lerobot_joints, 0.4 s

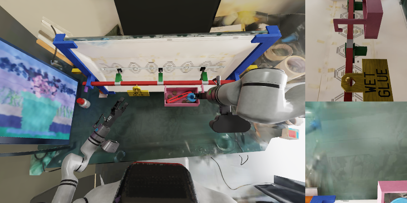R joints 65 61 -120 -116 -103 -92 76, 359 -179 235, 36 0 -93, 0 100 0, 6. L joints 24 -109 104 81 33 49 38, 354 178 175, 85 -53 0, 0 0 -100, 65. Camera 146 -4 750, 35 6 -94, 2 -100 -6
{"right_j1.pos": 64.8, "right_j2.pos": 60.7, "right_j3.pos": -120.3, "right_j4.pos": -116.2, "right_j5.pos": -103.1, "right_j6.pos": -92.2, "right_j7.pos": 75.7, "right_grip.pos": 9, "left_j1.pos": 24.1, "left_j2.pos": -108.7, "left_j3.pos": 104.1, "left_j4.pos": 81.5, "left_j5.pos": 32.6, "left_j6.pos": 49.4, "left_j7.pos": 38.1, "left_grip.pos": 99}

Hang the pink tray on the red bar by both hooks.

{"right_j1.pos": 64.7, "right_j2.pos": 61.9, "right_j3.pos": -121.1, "right_j4.pos": -112.9, "right_j5.pos": -105.8, "right_j6.pos": -90.8, "right_j7.pos": 73.0, "right_grip.pos": 0, "left_j1.pos": 24.1, "left_j2.pos": -108.7, "left_j3.pos": 104.1, "left_j4.pos": 81.5, "left_j5.pos": 32.6, "left_j6.pos": 49.4, "left_j7.pos": 38.1, "left_grip.pos": 100}
